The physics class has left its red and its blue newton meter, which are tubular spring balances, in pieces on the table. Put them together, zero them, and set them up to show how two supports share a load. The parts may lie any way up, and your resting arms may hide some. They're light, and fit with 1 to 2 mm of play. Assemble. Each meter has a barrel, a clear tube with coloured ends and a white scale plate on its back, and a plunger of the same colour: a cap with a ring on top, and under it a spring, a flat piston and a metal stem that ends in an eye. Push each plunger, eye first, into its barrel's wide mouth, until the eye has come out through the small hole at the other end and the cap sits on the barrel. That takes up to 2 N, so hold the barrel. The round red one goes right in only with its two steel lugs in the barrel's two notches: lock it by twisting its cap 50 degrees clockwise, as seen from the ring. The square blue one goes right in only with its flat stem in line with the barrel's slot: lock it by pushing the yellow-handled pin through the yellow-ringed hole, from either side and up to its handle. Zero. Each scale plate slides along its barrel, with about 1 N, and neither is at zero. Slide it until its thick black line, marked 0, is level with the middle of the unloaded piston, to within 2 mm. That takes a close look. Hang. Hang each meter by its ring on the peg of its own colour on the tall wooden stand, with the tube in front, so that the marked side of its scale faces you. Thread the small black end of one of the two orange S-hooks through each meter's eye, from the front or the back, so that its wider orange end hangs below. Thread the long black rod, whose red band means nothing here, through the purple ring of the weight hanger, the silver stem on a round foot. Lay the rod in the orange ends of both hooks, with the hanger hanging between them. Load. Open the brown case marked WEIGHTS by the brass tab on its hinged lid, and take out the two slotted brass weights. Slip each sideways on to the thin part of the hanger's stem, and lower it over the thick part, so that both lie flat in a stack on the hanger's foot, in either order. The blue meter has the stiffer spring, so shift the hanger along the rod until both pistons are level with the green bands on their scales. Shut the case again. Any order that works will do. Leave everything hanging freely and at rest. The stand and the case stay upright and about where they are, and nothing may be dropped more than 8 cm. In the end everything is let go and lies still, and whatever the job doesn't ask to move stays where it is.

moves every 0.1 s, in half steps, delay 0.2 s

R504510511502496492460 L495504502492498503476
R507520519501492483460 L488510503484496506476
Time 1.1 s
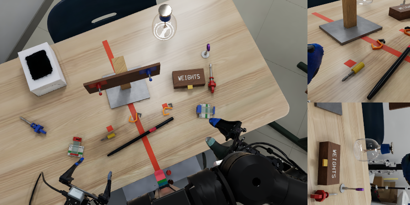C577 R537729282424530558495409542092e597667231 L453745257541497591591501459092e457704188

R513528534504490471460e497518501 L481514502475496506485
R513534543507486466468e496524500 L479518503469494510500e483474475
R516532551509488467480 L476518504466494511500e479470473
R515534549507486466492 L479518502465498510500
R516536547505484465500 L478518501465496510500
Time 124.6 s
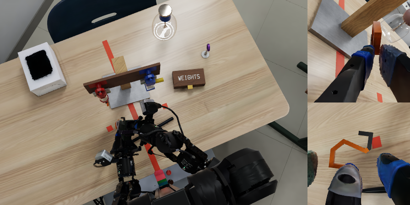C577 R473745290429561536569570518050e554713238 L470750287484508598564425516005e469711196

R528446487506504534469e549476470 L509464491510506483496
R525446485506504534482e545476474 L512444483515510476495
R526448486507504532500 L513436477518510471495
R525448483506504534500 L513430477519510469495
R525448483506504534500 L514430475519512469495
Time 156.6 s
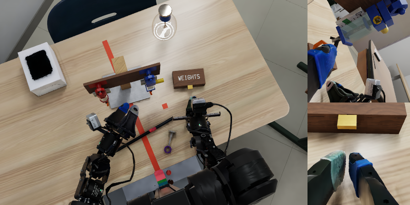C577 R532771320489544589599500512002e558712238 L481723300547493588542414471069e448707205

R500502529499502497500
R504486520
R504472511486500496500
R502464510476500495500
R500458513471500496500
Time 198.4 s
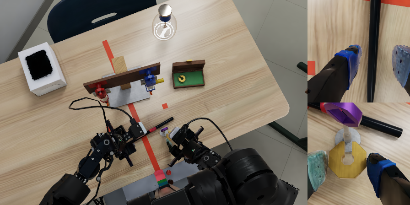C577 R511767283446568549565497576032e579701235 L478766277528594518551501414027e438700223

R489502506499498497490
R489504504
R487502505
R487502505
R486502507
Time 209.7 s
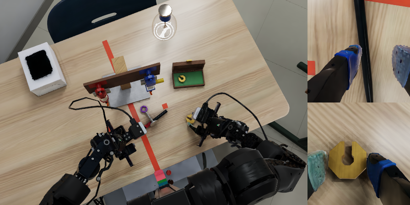C577 R530775298436570533543497590035e584698251 L479766278530594519552500414026e438700222

R528476487 L518498524508492468500
R535466485 L521498521507492466500
R533464491 L521500516505492469500
R522470495 L518502513505494476500e499498511
R514484498 L520500514505496476500e500496515
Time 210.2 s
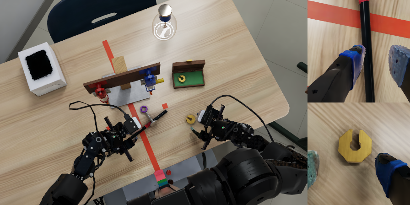C577 R533771295436570532543498590046e588694250 L482765283549583526555493417021e438701223

R505492503 L515500516505496476500
R503496503 L511498520506496478500
R502496505 L508500510503498488500
R502496505 L509500509502498490500
R502496505 L512498512504498486500
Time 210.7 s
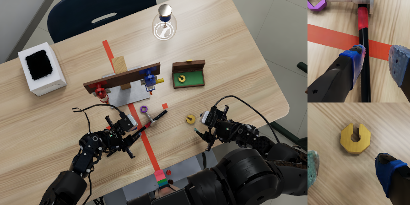C577 R535769293436570532543498590046e590691249 L485765286564570532557485419021e439701225

R503498503 L512498512503496484500
R502498501 L514498513504496482500
L511500509504498486500
L507502503e501498512
L507500499e497496507
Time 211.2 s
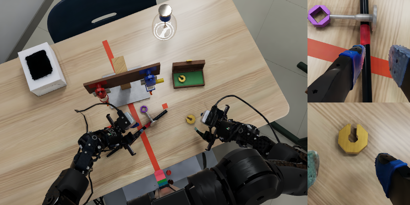C577 R535768294436570532543498590046e590691249 L487764289571561536557481420021e441702226

hold
L500498504
hold
hold
hold
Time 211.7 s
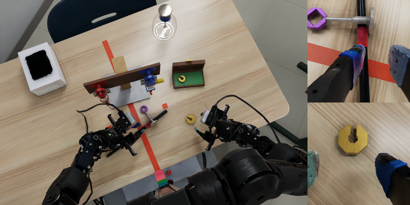C577 R535768294436570533543498590046e590691249 L488764289572559536556480420021e441702227

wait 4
L501502498502500501500
L499504497505498504500
hold
L503502493
L503502495
L502500496
hold
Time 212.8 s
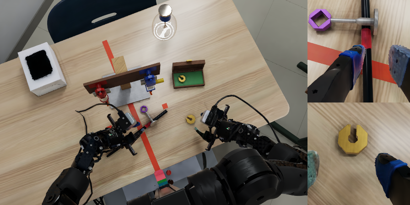C577 R535768294436570533543498590046e590691249 L488764290571559538558483420021e441702227

hold
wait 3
L513512506
L524520511
L530522512500502500500
L528516511
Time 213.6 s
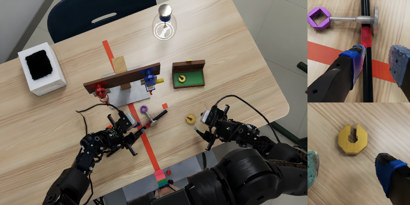C577 R535768294436570533543498590046e590691249 L489766290570560538558484420021e442703227

L521512512
L517510512
L515508511
L510506511
L510504511
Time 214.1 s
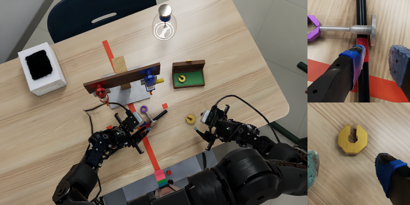C577 R535768294436570533543498590046e590691249 L494770291571560537557483420021e446705231

L512506512
L511504509
L507500508503502499478
L502498505503500499478
L500500504500500500490
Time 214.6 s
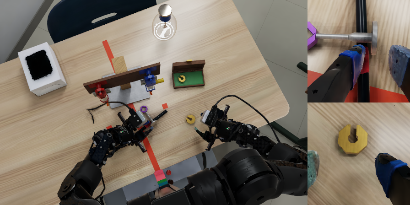C577 R535768294436570533543498590046e590691249 L496771293571560537557483419016e449706233

hold
hold
hold
hold
hold
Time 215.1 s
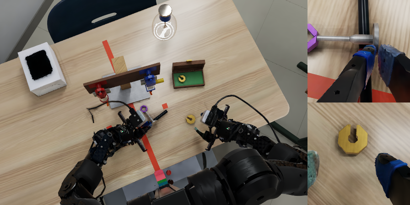C577 R535768294436570533543498590046e590691249 L496771293571560538557484419003e449706233

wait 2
R494494504492506498500 L500476500
R488488508484510497500 L498456499501500503497
R477474516480516495500 L505456503511504509497
R470468522476520495500 L510476498517508521497
R464462525473520496500 L523490493517512525497
R465462528473520496500 L531494490518514524497
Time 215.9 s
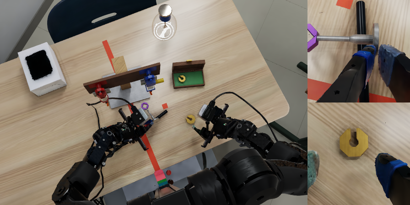C577 R533766295442576529553508585046e590690250 L497765294568562539556490418004e446705231

R463460527473522496500 L530498492520514524497
R464462525473522496500 L530498492520514524497e519518482
R464462525473522496500 L532496493520514524497e526522481
R464464525473522496500 L536494494519510522497
R463462527473522496500 L537494495518512524497
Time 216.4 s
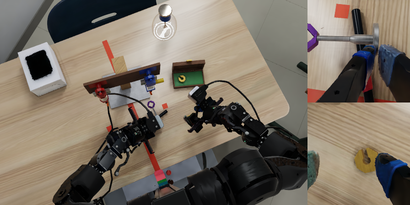C577 R527758300451586517569526567046e587694255 L502764294556571543545518412004e446706229

R464464525473522496500 L535494496520514524497
R466468522475520497500 L532492497520512523497e527518488
R472474518478516496500 L528494497516510518497e530518483
R478480514479514497500 L527496495512506512497
R487490509489508499500 L518496495506504505497
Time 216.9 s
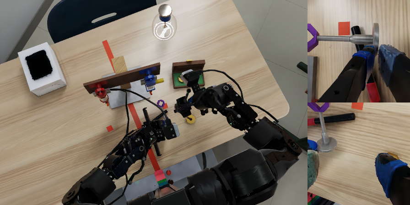C577 R519750306457590505582536544046e580699263 L508764294544574550529541414004e451709228

R494498504 L517496497507506508497
L516496499511508514497e524512487
L523494497513508515497e529514485
L520496496506502507497
Re505492509 L518498495507504508497
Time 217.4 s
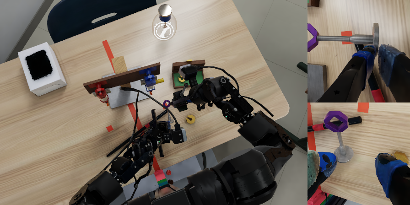C577 R517748307458591502584539538046e577700266 L511763293538575554519552416004e455711227

Re507490510 L516496499511508514497
L520496496512508517497
R500500504 L516496499509504509497e525510485
L510496498e519508482
L505500494
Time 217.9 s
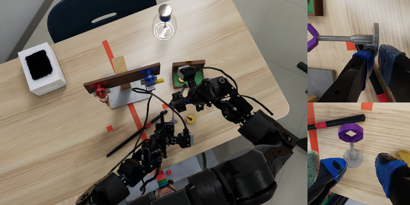C577 R517748306457591500584539538046e577699267 L515763293532574559508560420004e459712226

L504500495
hold
hold
R496512500
R490524502502498501500
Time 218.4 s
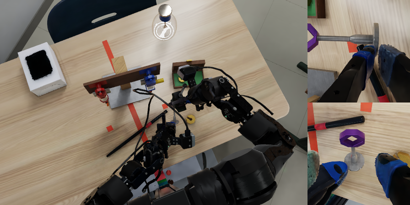C577 R517748307458591500584539538046e577699267 L515763293532574559508560421004e461713224

R491524500
R488520497
R491516500
R490516498
R494510499
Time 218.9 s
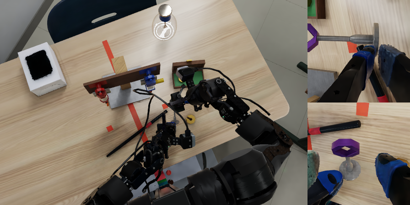C577 R516753307458591501584538538046e576700267 L516763293532574559508560421004e461713224

R494510499
R493510501
R490514498
R490512498
R495506497499498502465
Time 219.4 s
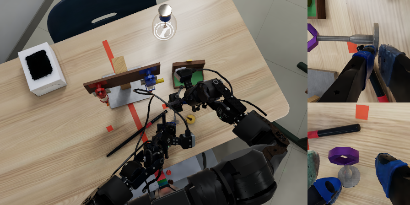C577 R514756308458591501584538538046e574702267 L516763293533574559508560421004e461713224

R496502498499498502465
R497500501500500500478
R501502503500500500487
R500500500500500500487
R502500501500500500487
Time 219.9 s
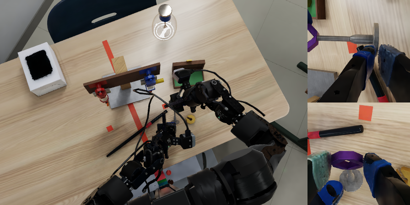C577 R513757307457590500583540538026e574702267 L516763292533574559508560421003e461713224

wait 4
L500500500500500500514
L498500499500500500514
L498500499500500500511
hold
hold
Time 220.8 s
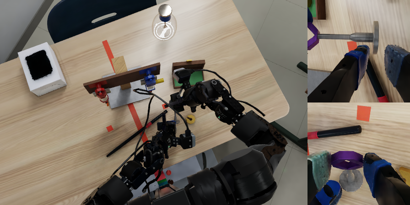C577 R514757307458591500584539539026e573702267 L516763292533574559508560421015e461713224

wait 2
L491484485
L483468470
L464474468492492498500
L448488470482484496500
R501498487507496503490 L439502479476478495514
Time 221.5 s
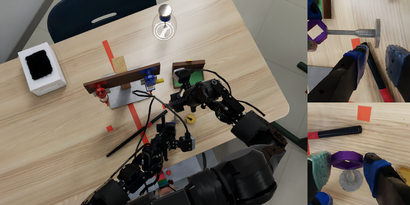C577 R514757307457590500584539538026e574702266 L514758289533574559510559420016e458712221

R505498476513490506490 L439510483475476493514
R508498453521484507490 L440516486475476493508
R510498445526482510490 L440516486475476493500
R508496435527478513490 L440516486472474494500
R508496435527478513490 L440516486472474494500e474488504
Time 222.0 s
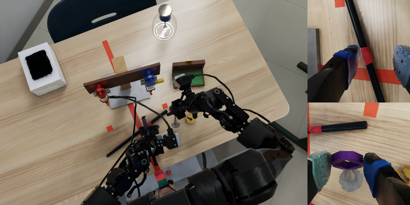C577 R514756302452588508579539548026e579700262 L501759285528582549528542414029e454711216

R505494441527478513490 L442516487475476493500e468486507
R504496443527478513490 L433516491476476495500
R502496453527478513490 L429516492473474496500
R499498455525478514490 L434516490474476495500
R493498464526478514490 L436514490474476495500e467482514
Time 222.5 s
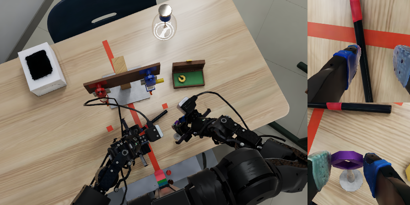C577 R515755289440578520564531571026e588693251 L488763282526590534548518414029e450709215

R492502465523478513490 L439514489476476495500e464478516
R497506477513486506490 L453508498485484500500
R494504484515486507490 L473504501495494502500
R488500488524482511490 L490502502
R487502485525480512490 L495500502
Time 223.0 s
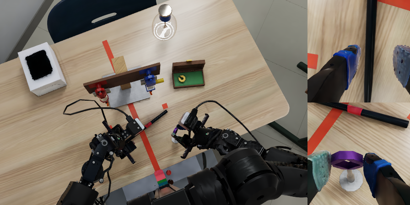C577 R513753284429566525548519585026e591690248 L477766279526594522562501422029e444706217

R486502487525480512490 L495500502e484488510
R485506489521482512490 L495500502e482486511
R485508493519484511490 L492500503
R493516497511490505490 L494500504
R495518496
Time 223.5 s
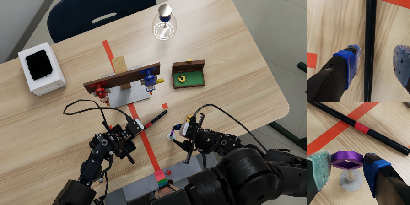C577 R511753282419553526532503595026e590692248 L476766279526594521562500421029e443705218

R497518497
R495516496
R497516497502498501490 Le487488509
R497516497 Le487488509
R497510497
